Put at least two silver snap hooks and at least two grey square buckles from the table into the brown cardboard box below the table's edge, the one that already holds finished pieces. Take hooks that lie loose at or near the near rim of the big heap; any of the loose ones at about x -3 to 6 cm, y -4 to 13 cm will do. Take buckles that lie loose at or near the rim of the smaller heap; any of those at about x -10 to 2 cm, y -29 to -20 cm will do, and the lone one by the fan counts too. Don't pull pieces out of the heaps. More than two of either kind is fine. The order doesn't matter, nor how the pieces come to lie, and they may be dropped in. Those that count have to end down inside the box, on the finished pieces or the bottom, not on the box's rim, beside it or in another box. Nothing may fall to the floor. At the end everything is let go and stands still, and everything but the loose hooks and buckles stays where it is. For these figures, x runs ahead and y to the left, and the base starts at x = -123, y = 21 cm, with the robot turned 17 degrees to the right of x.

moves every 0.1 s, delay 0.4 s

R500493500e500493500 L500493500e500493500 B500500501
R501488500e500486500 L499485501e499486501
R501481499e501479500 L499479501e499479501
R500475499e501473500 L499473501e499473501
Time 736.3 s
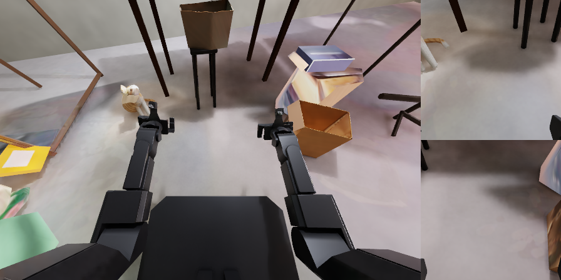C560 R572634347509555583599487498099e578607230 L441626352492550586599513501099e433607234

R500470500e500469500 L499469500e500469500
R501466500e500465500 L500464500e500465500
R501462500e500461500 L500461501e500461500
R500459501e500457500 L501457501e501457500
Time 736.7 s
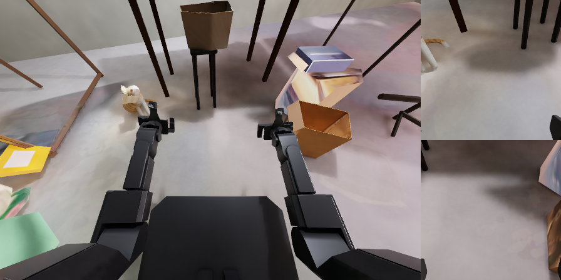C560 R572634347509555583599487498099e578607230 L441626352492550586599513501099e433607234

R499458501e499453500 L500458501e501453499
R500459500e499450500 L500457501e501450499
R500458501e499446499 L498457501e501446499
R502458501e499442499 L497456502e501442499
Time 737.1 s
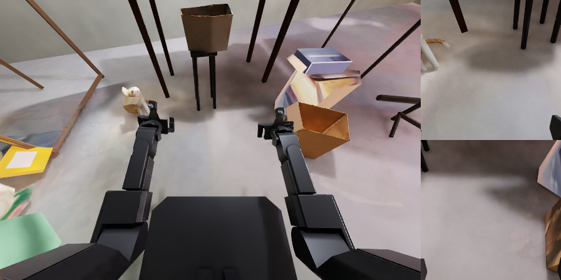C560 R572632347509556582599487497099e578607230 L441624352492551585599513501099e432607234

R502458501e498438499 L498456502e502438499
R502458501e496434499 L499455503e504434499
R502464502e495438499 L499461504e505438498
R502471502e494441499 L498467504e506441498
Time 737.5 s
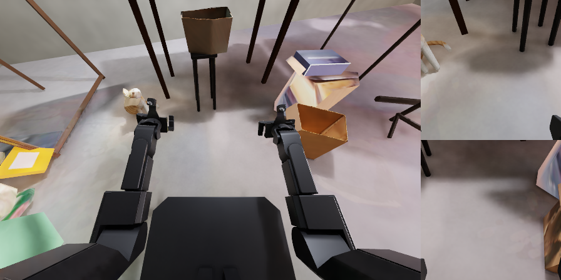C560 R571629346509556582599488497099e578607230 L441621351492552585599513501099e432607234

R502469501e494437499 L498466503e507437498
R502472501e494440499 L497470502e506440498
R502468501e494436499 L497466503e507436498
R502472501e494439499 L497469502e506439497
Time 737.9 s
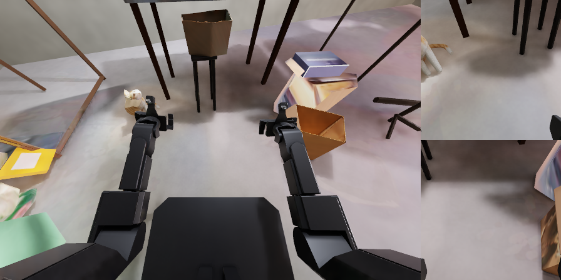C560 R571626346509555583599488497099e579607230 L441619351492551586599513501099e431606234

R502467502e494435499 L497464503e507435497
R502471501e494438499 L497468503e507438498
R502473502e494441499 L497470503e507441497
R502469501e494437499 L497467503e506437497
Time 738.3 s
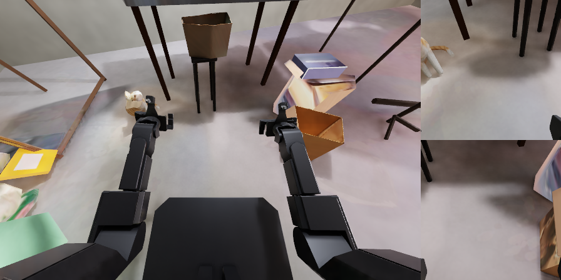C560 R571626346509556583599488497099e579607230 L441619351492551585599513501099e431606234

R502472501e494440499 L497470502e506440498
R502468501e494436499 L498465503e507436497
R502472501e494439499 L497469502e507439497
R502467501e494435499 L497465503e507435497
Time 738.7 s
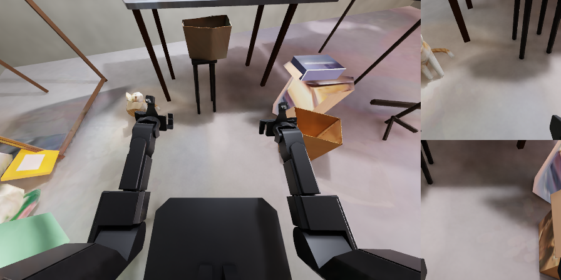C560 R571626346509555583599488497099e579607230 L441619351492551586599513501099e431606234

R502471501e494438499 L497468503e506438497
R502473502e494441499 L497470503e507441498
R502470501e494437499 L498467503e507437497
R502473501e494440499 L497470502e506440498
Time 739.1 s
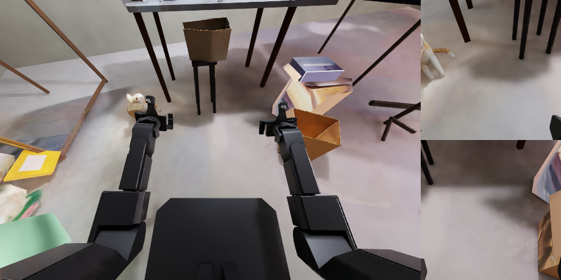C560 R571626346509556583599488497099e579607230 L441619351492551585599513501099e431606234

R502468501e494436499 L497465503e506436498
R502472501e494439499 L497469502e507439498
R502468501e494435499 L498465503e507435497
R502471501e494438499 L497468503e507438498
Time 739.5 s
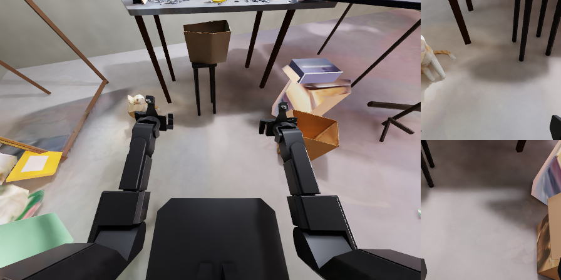C560 R571626346509555583599488497099e579607230 L441619351492551586599513501099e431606234

R502474502e494441499 L497470503e507441497
R502470501e494437499 L497467503e507437497
R502473501e494440499 L497470502e507440498
R502468501e494436499 L498465503e507436498
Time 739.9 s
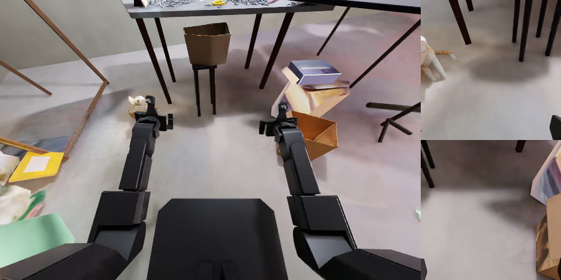C560 R571626346509555583599488497099e579607230 L441619351492551586599513501099e431606234

R502472501e494439499 L497469502e506439498
R502468501e494435499 L497465503e507435497
R502471501e494438499 L497468503e507438497
R502474502e494441499 L497471503e507441497
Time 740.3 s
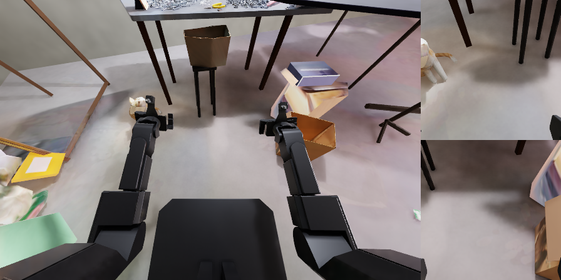C560 R571626346509555583599488497099e579607230 L441619351492551585599513501099e431606234

R502470501e494437499 L497467503e507437497
R502473501e494440499 L498470502e507440498
R502468501e494436499 L498465503e507436498
R502472501e494439499 L497469502e506439497
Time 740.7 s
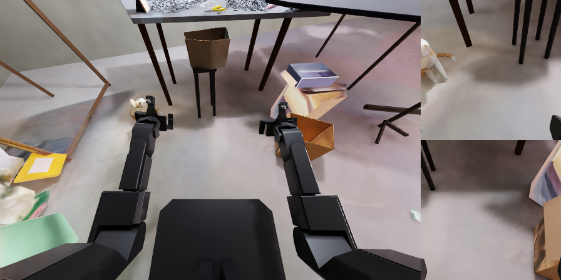C560 R571626347509555583599488497099e579607230 L441619351492551586599513501099e431606234

R502468501e494435499 L497465503e507435497
R502471501e494438499 L498468503e507438497
R502474502e494441499 L497470503e507441497
R502470501e494437499 L497467503e507437497
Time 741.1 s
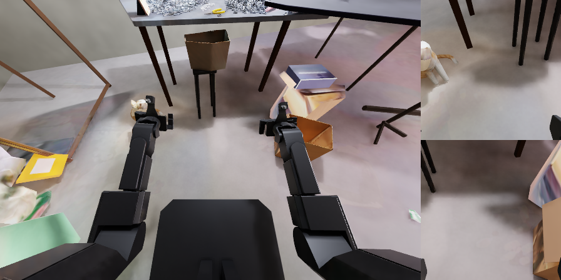C560 R571626346509556583599488497099e579607230 L441619351492551585599513501099e431606234

R502473501e494440499 L497470502e507440498
R502468501e494436499 L498466502e507436497
R502472501e494439499 L497469502e507439498
R502472501e494439499 L497469503e507439497
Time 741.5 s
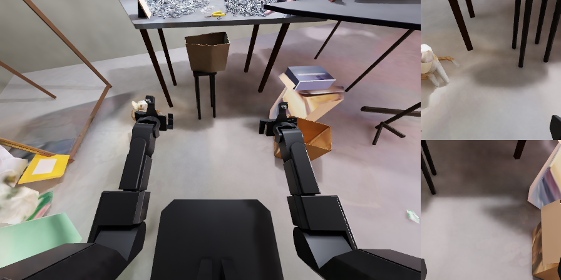C560 R571626347509555583599488497099e579607230 L441619351492551586599513501099e431606234

R502475501e494442499 L497472503e506442497
R502478501e494445499 L497475502e507445498
R502480501e494448499 L497478502e507448497
R502484500e494451499 L497481501e506451498
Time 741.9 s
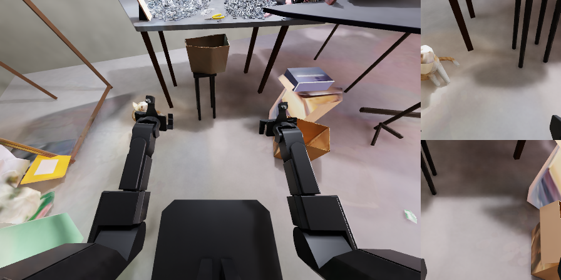C560 R571626346509555583599488497099e579607230 L441619351492551586599513501099e431606234

R501485499e494454499 L498483500e506454498
R501485499e495457499 L499483500e506457498
R501484499e495460499 L499483500e506460498
R501484499e495463499 L499483500e505463498
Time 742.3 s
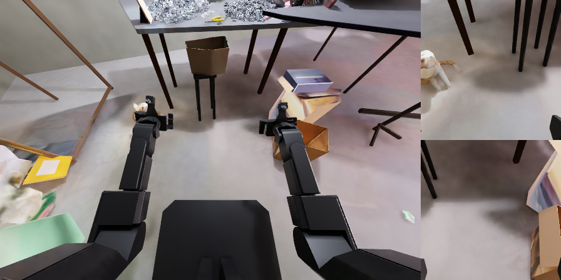C560 R572627347509554584599488497099e579607230 L441620352493550586599513501099e431606234

R501483500e495465499 L498482500e505466498
R501483500e496468499 L500483500e505469498
R500483500e496471499 L501483500e505472499
R499483500e496474499 L504483500e505475499
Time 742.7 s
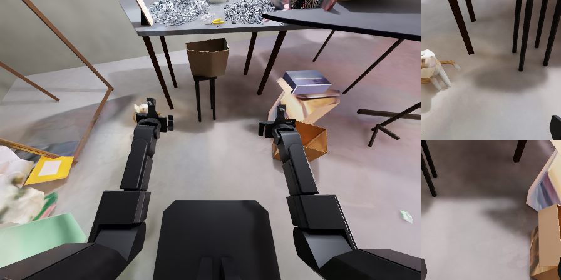C560 R572631347509555583599487498099e579607230 L440623352492550586599514501099e431606234

R498483500e496477500 L503483500e503477500
R497483500e497480500 L501483500e502480500
R499484500e499483500 L501485500e501482500
R500487500e500485500 L501487500e501485500
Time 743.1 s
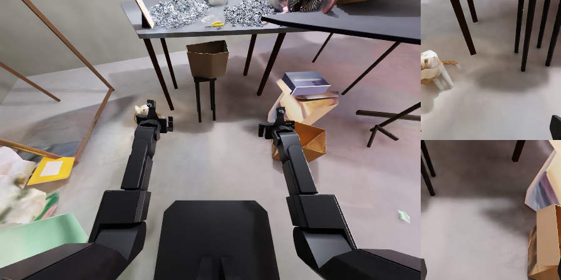C560 R573633347509555583599487498099e578607230 L440625352492550586599514501099e432607234

R500490500e500488500 L501490500e501488500
R500492500 L501493500
R500495500 L501496500
R500497501
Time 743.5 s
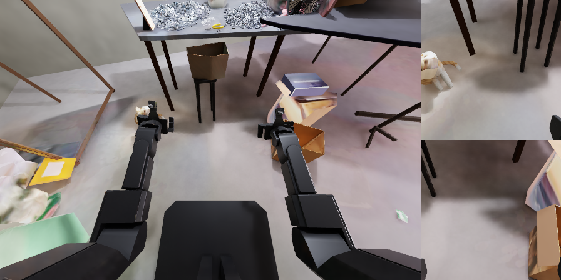C560 R572634347509555583599487498099e578607230 L440625352492550586599513501099e432607234

R500498501
R500498501
hold
hold
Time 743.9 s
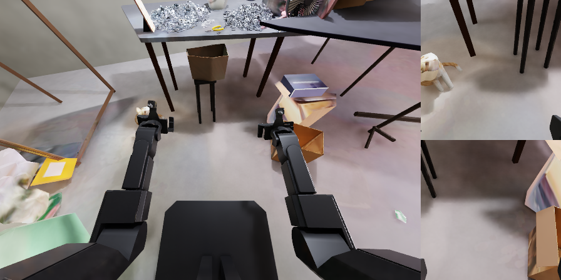C560 R572634347509555583599487498099e578607230 L440625353492550586599513501099e432607234

R494485502495495498460 L507488501494505502460
R488471504489491496460 L514476503488509504460
R486451512492488495460 L516457509491511506460
R489441518495487494461 L513444516494512506462
R492448514493488493477 L511447513493512506478
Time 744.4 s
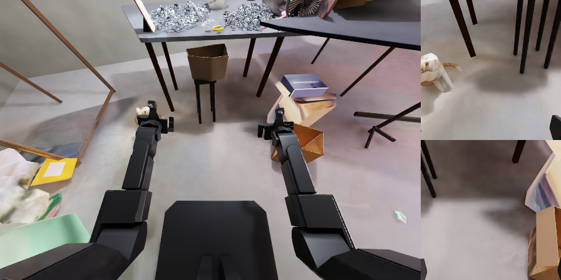C560 R570636345506564577599487503076e579606233 L443629350495560580599514496075e431606237

R489453511492488494492 L511453510492512506492
R488453511492488494500 L513455510491512506500
R490453511492488494500 L511455510491512507500
R491454511492488494500 L511455510492512506500
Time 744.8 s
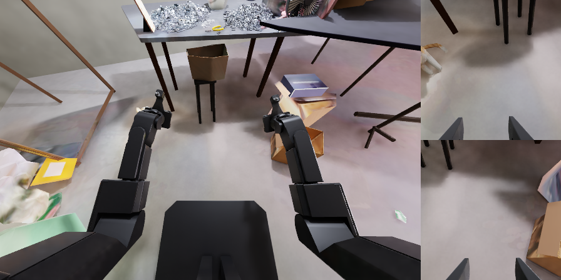C560 R564622348499574567597484520024e582604242 L449617352502572569596517479025e429603245

R491456510491488493500 L510458509491511506500
R491458509490488493500e565431554 L510460509490511507500e438430554
R491460510490489494500e586399561 L510462509489511507500e417398562
R511467506487488483500e576384558 L491466507487512517500e427383560
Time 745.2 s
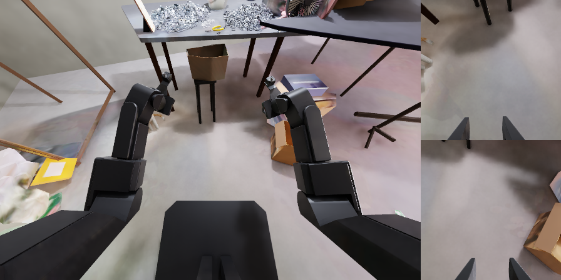C560 R557605350492586550590484541025e591592260 L458601353508585552589518457025e421591264

R507465507487488485500 L495466507487511514500
R497465508489488489500 L504467508488511511500
R494469506488489492500 L508470505487511509500e501414535
R501470508488491490500e494415529 L501471508488508510500
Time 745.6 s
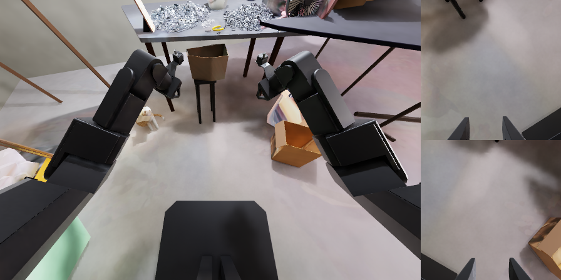C560 R551591353488592536581489557025e603570278 L465589355513592536580512441025e410570281

R506465512489493490500e487414524 L498465511490508509500
R504464512489493491500 L504467509488508507500e525422520
R498467511489492492500 L510469508488509508500e537422519
R495482508494495494500e474454512 L504477510495505508500
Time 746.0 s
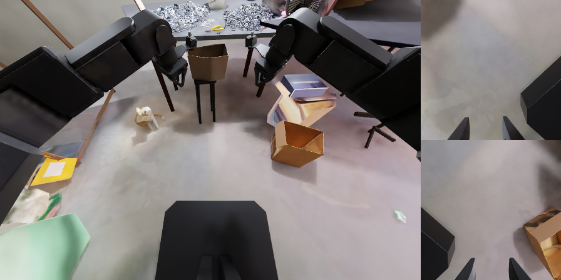C560 R543575354492599513565495576025e607531295 L472576355507599513565506424025e408530299

R502493508500500495500e488478504 L496490509500499504500
R508503501 L493504501
R507505499 L493505498
R506503499 L494504498
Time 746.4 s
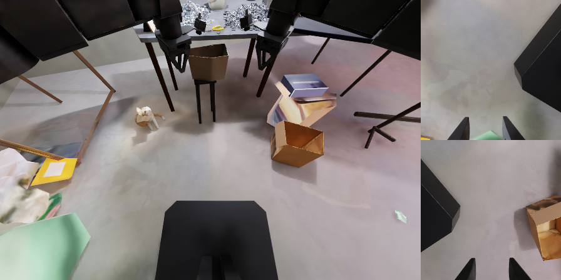C560 R541564357499600502557499582025e601510301 L477564358501600501555501417025e415510304

R505503499 L495503499
R505502500 L495502499
R504501500 L495501500
R504501500 L495500500
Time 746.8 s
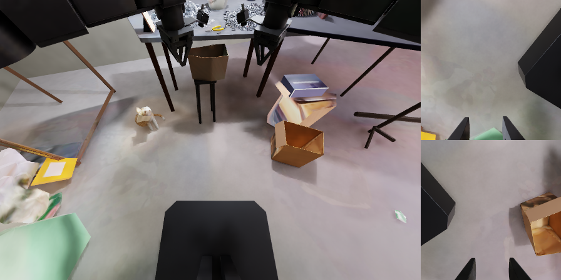C560 R541564357500600502557498582025e598507302 L476565358501600501556500417025e417507305

R503501499 L496500500
R502500500
hold
hold
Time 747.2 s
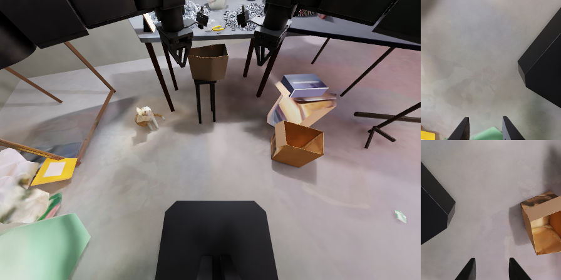C560 R542565357500600502557498582025e598507302 L475565358500600500557500418025e417507305

hold
B505500500
B510501500
B515501501
B519501501
B520502500
B521502500
B520502500
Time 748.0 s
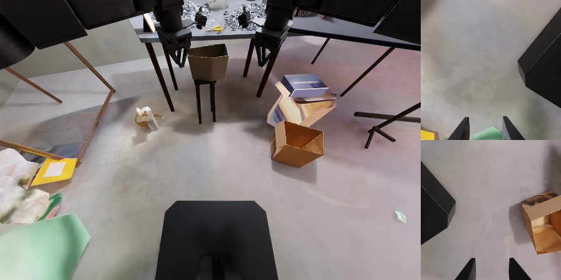C560 R543565357500600501558499582025e599507302 L475566358500600500557500418025e417507305

B520502500
B521503500
B521503500
B521503500
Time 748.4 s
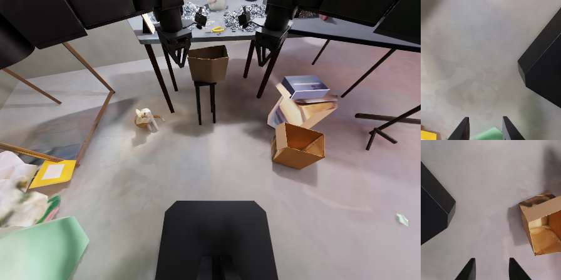C560 R543565357500600501558499582025e599507302 L475566358500600500557500418025e417507305

B521503500
B521503500
B521503500
B521503500
